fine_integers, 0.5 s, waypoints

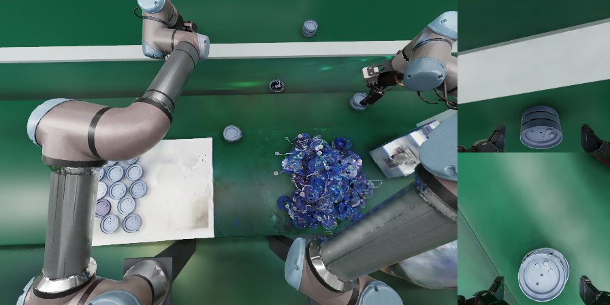R 654 -539 62, 1 -1 -100, -85 53 -1, 87. L 1006 208 63, 56 -13 -82, 22 98 0, 87. Camera 233 38 723, 28 -2 -96, -3 -100 1
65437,-53887,6217,-15216,27433,-139,8749,100600,20818,6331,2788,25189,-922,8710

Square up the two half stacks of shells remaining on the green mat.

64563,-53982,6150,-15590,27287,15,8752,100596,20822,6317,2785,25171,-924,8760
